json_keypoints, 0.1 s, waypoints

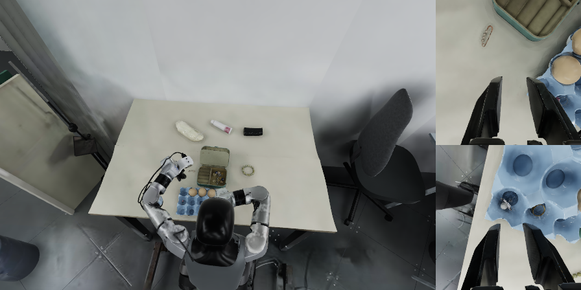R 205 -15 65, 0 -1 -100, 95 32 0, 24. L 355 188 94, 20 -27 -94, -82 -58 0, 26. Camera -145 -5 1119, 56 3 -83, 7 -100 1
{"right": {"points": [204.8, -13.9, 185.3, 184.0, -21.7, 65.4, 225.4, -7.8, 65.2]}, "left": {"points": [330.8, 221.0, 207.2, 335.8, 174.8, 94.3, 373.2, 201.3, 94.4]}}

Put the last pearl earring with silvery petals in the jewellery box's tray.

{"right": {"points": [205.0, 1.7, 169.5, 178.6, -16.9, 51.9, 219.7, -3.3, 48.6]}, "left": {"points": [331.6, 221.8, 207.7, 336.8, 175.0, 94.9, 373.9, 201.9, 94.8]}}
